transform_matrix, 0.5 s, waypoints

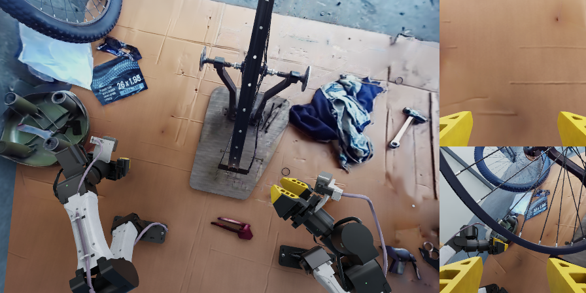R 193 -108 399, 60 79 -13, 50 -50 -71, 48. L 225 411 154, 53 -2 -85, -5 -100 -1, 66. Camera 107 27 1021, 25 4 -97, 17 -99 0
right matrix: 0.625 0.501 0.598 0.193 -0.359 -0.496 0.791 -0.108 0.693 -0.709 -0.130 0.399; gripper: 0.048
left matrix: 0.844 -0.050 0.534 0.225 -0.045 -0.999 -0.021 0.411 0.534 -0.006 -0.845 0.154; gripper: 0.066

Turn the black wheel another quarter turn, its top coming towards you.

right matrix: 0.715 0.305 0.629 0.271 -0.587 -0.227 0.777 -0.095 0.379 -0.925 0.017 0.488
left matrix: 0.642 -0.641 0.420 0.194 -0.533 -0.767 -0.356 0.246 0.551 0.005 -0.835 0.145
